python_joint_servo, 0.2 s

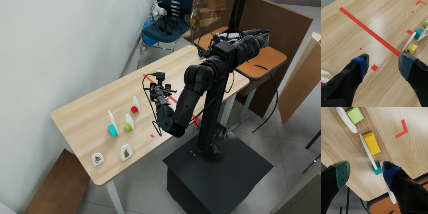R joints 44 74 -62 110 56 25 -68, 249 -248 181, 18 -2 -98, 87 -46 16, 40. L joints 25 -54 -1 118 -45 -25 23, 259 126 217, 59 -63 -50, -73 -68 0, 39. Camera -435 716 1048, 52 -43 -74, -64 -77 0
right.servo_j([0.765, 1.291, -1.075, 1.925, 0.975, 0.430, -1.188])
right.gripper.move(0.040)
left.servo_j([0.429, -0.944, -0.014, 2.056, -0.787, -0.431, 0.398])
left.gripper.move(0.039)

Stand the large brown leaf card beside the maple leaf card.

finish()
